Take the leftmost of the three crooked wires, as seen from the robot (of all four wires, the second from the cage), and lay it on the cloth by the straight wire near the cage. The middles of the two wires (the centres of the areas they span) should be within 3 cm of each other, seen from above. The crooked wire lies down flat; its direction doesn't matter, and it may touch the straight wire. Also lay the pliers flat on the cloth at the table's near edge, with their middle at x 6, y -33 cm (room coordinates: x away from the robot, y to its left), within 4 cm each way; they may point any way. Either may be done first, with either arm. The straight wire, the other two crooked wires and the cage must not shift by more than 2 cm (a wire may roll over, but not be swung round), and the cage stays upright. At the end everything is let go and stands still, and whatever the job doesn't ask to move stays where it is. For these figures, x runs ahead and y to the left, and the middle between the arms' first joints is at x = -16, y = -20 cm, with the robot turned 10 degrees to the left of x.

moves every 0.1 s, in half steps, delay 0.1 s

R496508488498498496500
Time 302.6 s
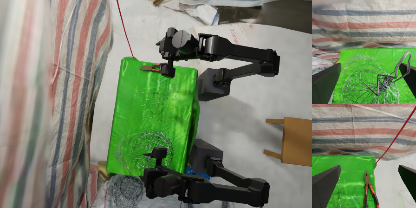C586 R501685320422561512516502599087 L488688206424564513517500598087

R489528456491492484500
R486554412487486469500
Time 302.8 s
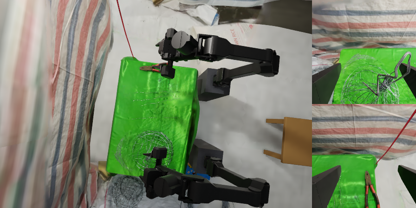C586 R500687318423563510514502599086 L488688206424564513517500598087

R491574377486484456500
R504584357492482448500
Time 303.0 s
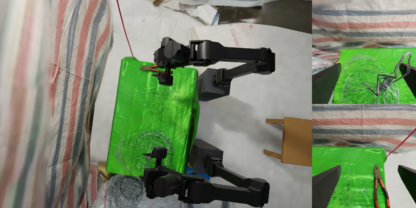C586 R499693308431572502509506599086 L488688206424564513517500598087

R519582357498482447500
R533572372504482452500
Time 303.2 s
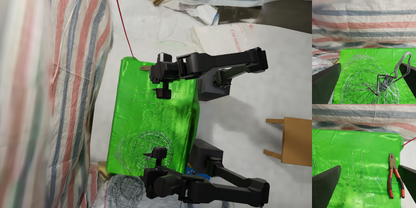C586 R501701293446584497504507600086 L488688206424564513517500598087

R535554400506488463500
R528532439508492479500
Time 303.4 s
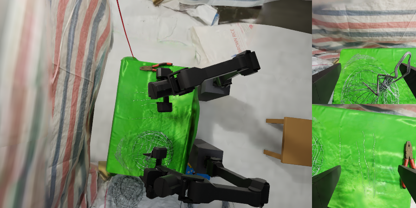C586 R504708281460592495499505600086 L488688206424564513517500598087

R512512476503498492500
R501500496
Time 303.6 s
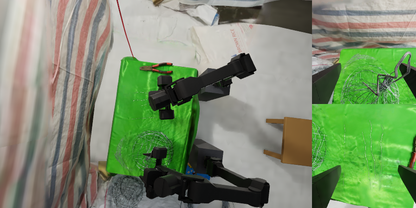C586 R507711276466594497497503600086 L488688206424564513517500598087

hold
hold
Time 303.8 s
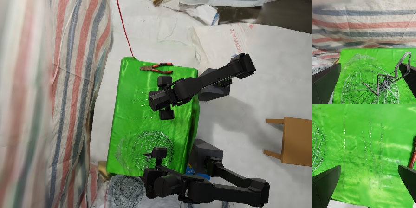C586 R507711276467594497498502600086 L488688206424564513517500598087

hold
R498548499504490488500
R506656502510472461500
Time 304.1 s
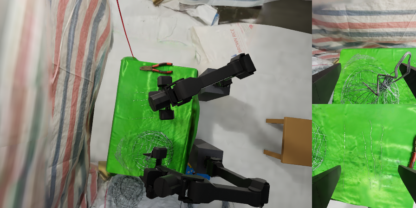C586 R507712276467594497497502600086 L488688206424564513517500598087

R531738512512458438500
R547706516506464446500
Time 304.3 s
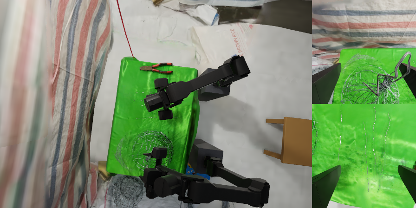C586 R508730276483599498486500599086 L488688206424564513517500598087

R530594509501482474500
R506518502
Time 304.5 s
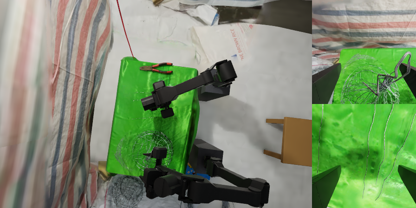C586 R513748278500600498475502597086 L488688206424564513517500598087

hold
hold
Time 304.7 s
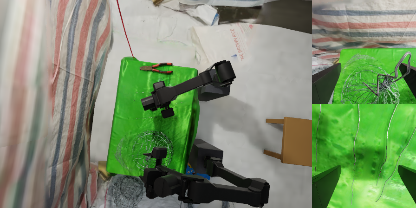C586 R513748278501600498474502597086 L488688206424564513517500598087

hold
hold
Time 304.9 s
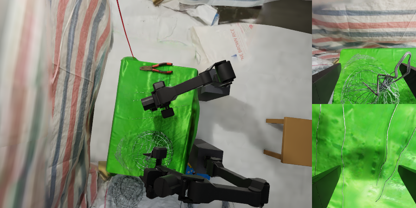C586 R513748278501600498474502597086 L488688206424564513517500598087

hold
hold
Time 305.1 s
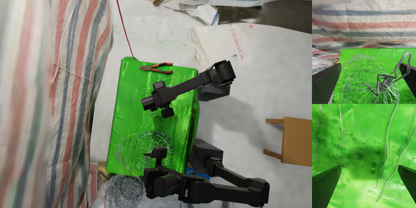C586 R513748278501600498474502597086 L488688206424564513517500598087

R525500474
R572500435
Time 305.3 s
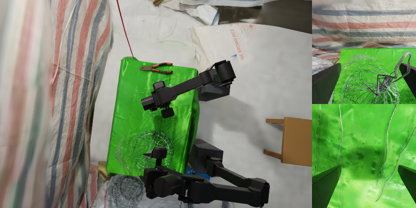C586 R514748277501600498474502597086 L488688206424564513517500598087

R589502428
R552502461
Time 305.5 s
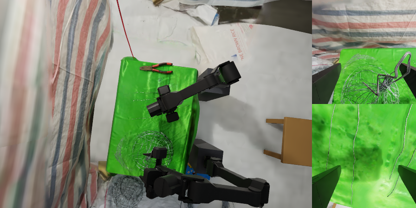C586 R522748271501600499474501597086 L488688206424564513517500598087

R512500494
hold
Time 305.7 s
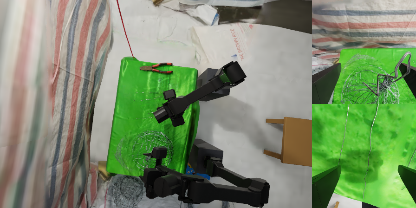C586 R526749267502600499475502597086 L488688206424564513517500598087

hold
hold
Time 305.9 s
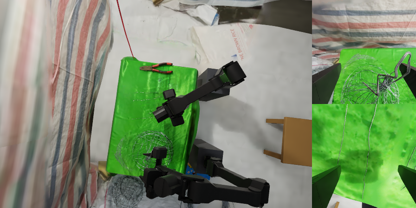C586 R526749268501600499475502597086 L488688206424564513517500598087

hold
R499504497499500502460
R501512498500500500460
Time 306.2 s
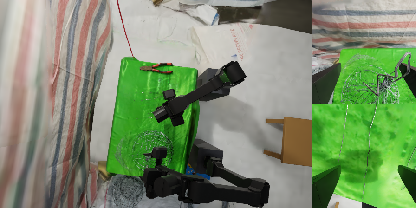C586 R525749268501600498475502597079 L488688206424564513517500598087

R501516498500500500460
R501518498500500500470
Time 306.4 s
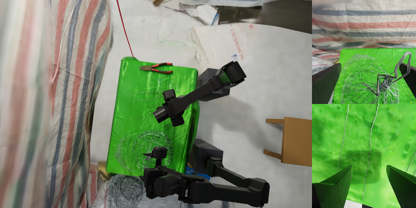C586 R525750267501600498474502597040 L488688206424564513517500598087

R502518501500500500491
R500518500
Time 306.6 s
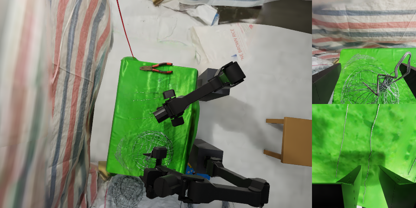C586 R525751267500600498474502597020 L488688206424564513517500598087

R500518500
R502520501
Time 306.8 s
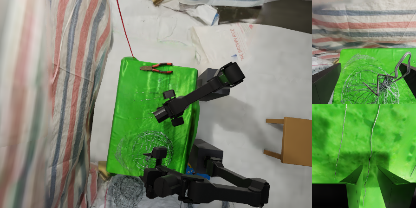C586 R525753267500600498474502597019 L488688206424564513517500598087

R502516501
R502514501
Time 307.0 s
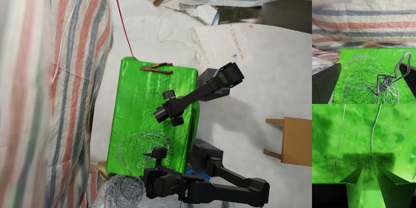C586 R526755267500600498474502597019 L488688206424564513517500598087

R500508500501500498480
R500504500501500498480
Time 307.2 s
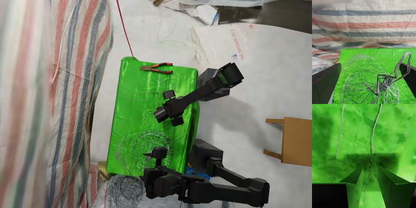C586 R525755267500600498474502597013 L488688206424564513517500598087

R500504500500500500493
hold
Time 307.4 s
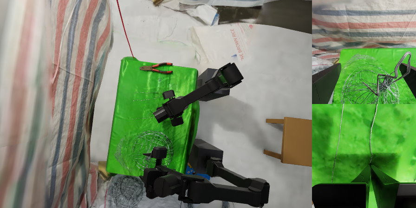C586 R525755267500600498474502597000 L488688206424564513517500598087

R503502502
R504504501
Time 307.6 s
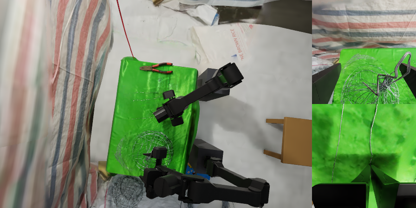C586 R525755267500600498474502597000 L488688206424564513517500598087

R503488499
R503472499
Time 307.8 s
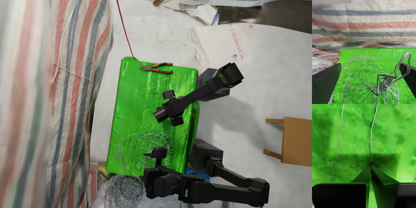C586 R525755267500600498474502597000 L488688206424564513517500598087

R484454489
R466448479
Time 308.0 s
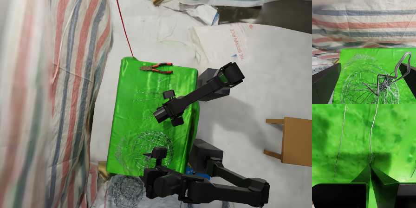C586 R525752267500600499474501597000 L488688206424564513517500598087

R474466485
R493492495
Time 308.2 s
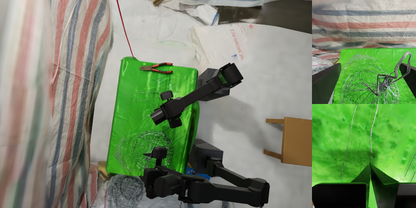C586 R522747265500600498474502597000 L488688206424564513517500598087

hold
hold
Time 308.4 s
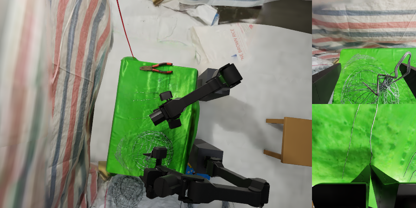C586 R521746265500600498474502597000 L488688206424564513517500598087

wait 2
R484506491492506497500
R446516472475518495500
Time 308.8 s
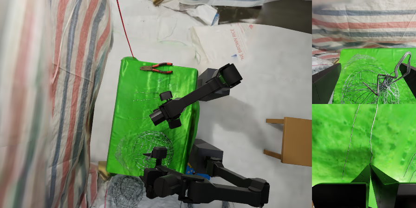C586 R521747265501600498475502597000 L488688206424564513517500598087

R415522461459528496500
R424518466465524498500
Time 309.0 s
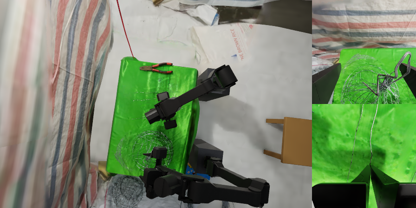C586 R515749261502599488482512598000 L488688206424564513517500598087

R463508487484512499500
R491502496
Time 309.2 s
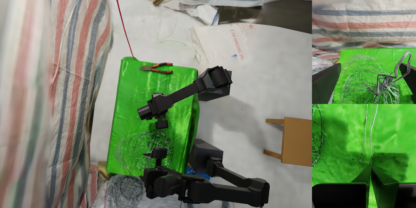C586 R508751258501597477490523597000 L488688206424564513517500598087

hold
hold
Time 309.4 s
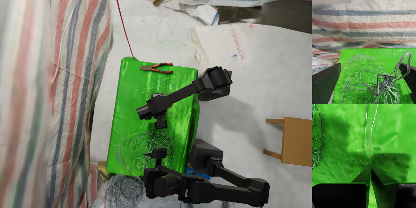C586 R508751258502597477491523597000 L488688206424564513517500598087

hold
R500510500500502500500
R499520497498504499500
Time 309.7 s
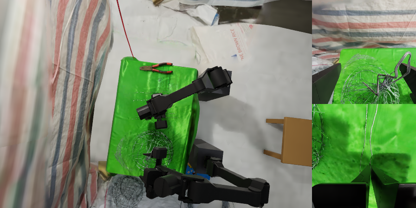C586 R508751258502597477491524597000 L488688206424564513517500598087

R501522498
R501518498
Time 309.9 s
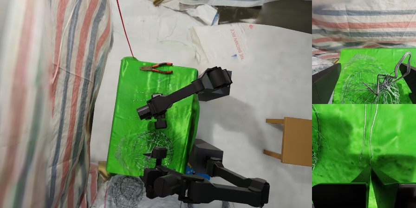C586 R508753258501597476492524597000 L488688206424564513517500598087

R500510500
R500508500
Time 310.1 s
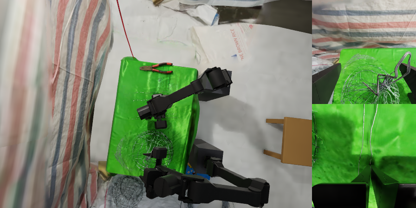C586 R508755258502597476492524597000 L488688206424564513517500598087

R498504499500500500514
R500502500500500500510
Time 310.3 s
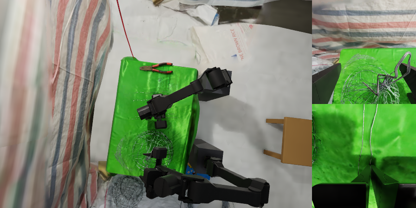C586 R508755258502597476492524597001 L488688206424564513517500598087

R500500500500500500507
R501502503
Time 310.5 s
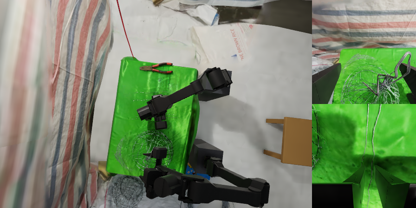C586 R508755257502597475492525597010 L488688206424564513517500598087

hold
hold
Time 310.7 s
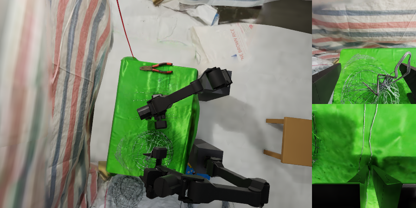C586 R508755258502597476492524597006 L488688206424564513517500598087

hold
R501484503
R499464504
R495448528504502501517
